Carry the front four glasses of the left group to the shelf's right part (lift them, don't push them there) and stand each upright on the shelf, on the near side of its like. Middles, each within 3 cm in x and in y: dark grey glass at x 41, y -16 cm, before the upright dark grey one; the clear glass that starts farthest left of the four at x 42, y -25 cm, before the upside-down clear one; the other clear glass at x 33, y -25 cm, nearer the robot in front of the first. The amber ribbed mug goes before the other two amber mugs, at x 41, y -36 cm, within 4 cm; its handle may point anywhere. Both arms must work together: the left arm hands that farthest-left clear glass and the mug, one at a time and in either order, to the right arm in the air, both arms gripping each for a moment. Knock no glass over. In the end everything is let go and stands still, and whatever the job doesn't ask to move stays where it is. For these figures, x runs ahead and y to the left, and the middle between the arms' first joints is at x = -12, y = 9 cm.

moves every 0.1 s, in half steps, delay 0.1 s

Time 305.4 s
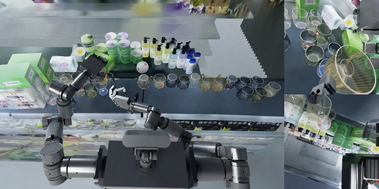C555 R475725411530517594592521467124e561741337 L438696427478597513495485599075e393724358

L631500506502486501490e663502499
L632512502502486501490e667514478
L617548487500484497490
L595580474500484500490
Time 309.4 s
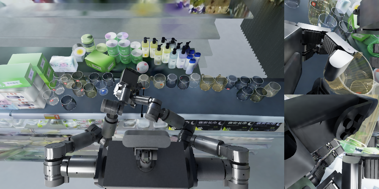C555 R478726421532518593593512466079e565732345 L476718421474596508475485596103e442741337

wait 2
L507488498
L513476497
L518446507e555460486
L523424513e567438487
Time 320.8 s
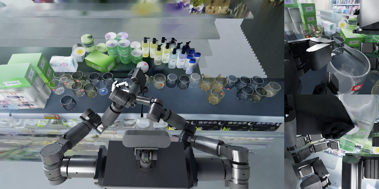C555 R478724421529523593592521466111e566735345 L479718422430572505498491600062e438723351

hold
hold
R500500500500500500460
R500500500500500500460
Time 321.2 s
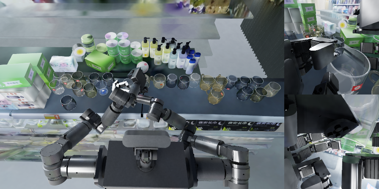C555 R478724421529523593592521466073e566734345 L479717422430572505498491600062e438723351

R500500500500500500460
R500500500500500500460
R500500500500500500460
R502500501500500500460
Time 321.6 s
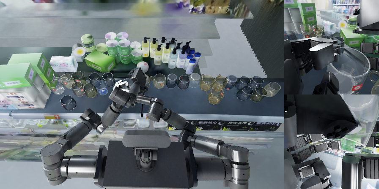C555 R477724421529523593592521466074e567734345 L479717422430572505498491600062e438723351

R500500500500500500460
hold
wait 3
L500500500500500500540
L500500500500500500540
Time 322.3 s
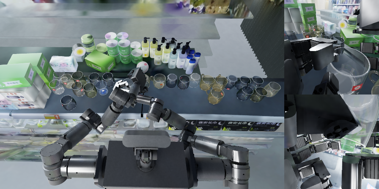C555 R477724421529523593592521467074e567734345 L479717422430572505498491600065e438723351

L500500500500500500531
L500502500500500500512
hold
hold
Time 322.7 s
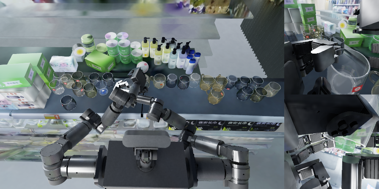C555 R478725421529523593592521466074e567734345 L479717423430571505498491600097e438723351

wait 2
L508490496
L517480495
L526456487e549476478
L531436481e561462472
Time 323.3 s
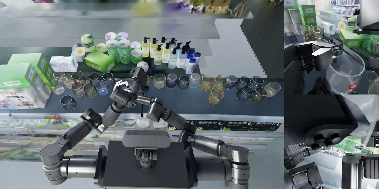C555 R478725421529523593592521466074e567734345 L483710421430571506498491600097e444717349

L524412471
Re509496508 L510390462
R517502498e520504511 L463408463502488494500
R532500498 L418434464502476491500e510474498
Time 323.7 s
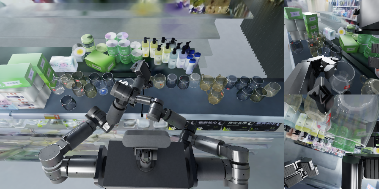C555 R478724420528523593592521467074e570735346 L483691414431573504495489599097e450709347

R565504496 L391476476502468488500e496508505
R594506492 L382510484501466486500
R617508489 L379522487500466487500
R630510489 L378522488500466487500
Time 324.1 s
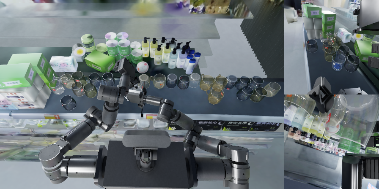C555 R501725418528523593592521467074e584744346 L454690409441579487467490594097e446711349

R633512492e585546487 L378522488502466488500e476534511
R633512492501500498490e585540481 L376522487502464488500e478534508
R631512491 L379524487501466486500
R631512491 L378522488501466486500
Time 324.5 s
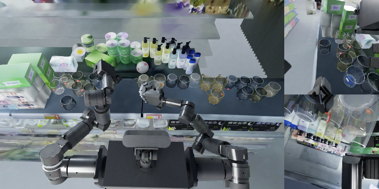C555 R530727417529521593592522467074e604751343 L427695407454585474443494582097e438717353

R631512491 L376524487502466488500
R631512491 L378526486502468488500
R631512491 L382536484502472488500e460532508
R633512492e631484449 L384542481500474490500e459538506
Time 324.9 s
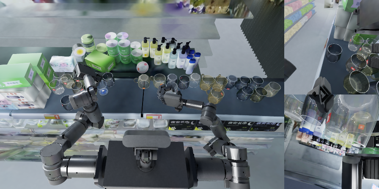C555 R559729415529521594592521467074e628751335 L401702403469589466425499566097e428724356

R629512497e629472443 L390552477502478491500
R632512502 L394558475501482493500
R617512515499500502490 L410560478499486494500
R599512527 L425560481501488496500
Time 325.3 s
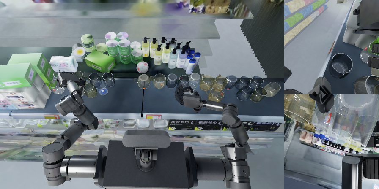C555 R584730417529520594592521467074e646748326 L381712399478590463418503557097e420732356

R565510525 L459546490501494498500
R535506518e519482495 L483532496500498500500
R512500507e513488497 L494516498
R504500501 L498504499
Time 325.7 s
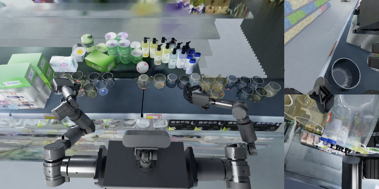C555 R594732421528521594592522467073e651745323 L376720398479590463416503555097e415740353

hold
hold
hold
R498516499 L499514502500500500517
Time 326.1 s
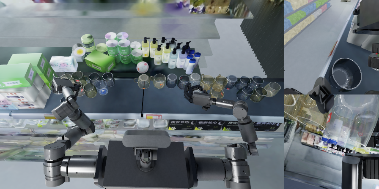C555 R594732421528521594592522467073e651745323 L376720398479591463416503555097e415741352

R500532500500502500490 L497526503500500500517
R500534500 L499544502499500502507
R500528500 L497558500
R500522500 L498546499
